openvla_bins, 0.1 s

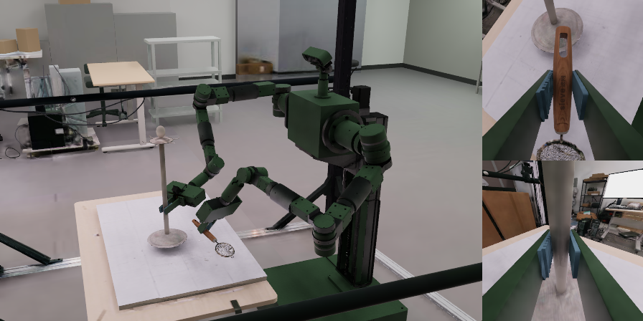R -280 180 1828, -53 45 -72, -84 -18 50, 18. L -131 239 1762, -49 68 55, 65 -14 75, 23. Base. Camera 948, 0 -94 -34

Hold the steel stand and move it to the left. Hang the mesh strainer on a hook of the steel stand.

133 133 114 129 117 126 0 129 119 117 137 115 142 0 128 128 128
